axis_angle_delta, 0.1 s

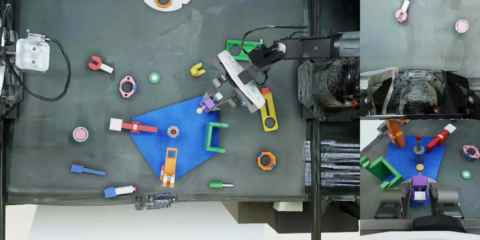R -57 -114 108, -43 56 -71, 79 61 0, 24. L -5 290 244, 1 -7 -100, -100 0 -1, 63. Camera -122 0 852, 3 -6 -100, 0 -100 6

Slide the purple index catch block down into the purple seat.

right position: -0.3 -0.3 -0.5; rotation: -0.77 0.15 0.62 0.2; gripper: 0.0
left position: 0.0 0.0 0.0; rotation: 0.24 0.97 -0.01 0.1
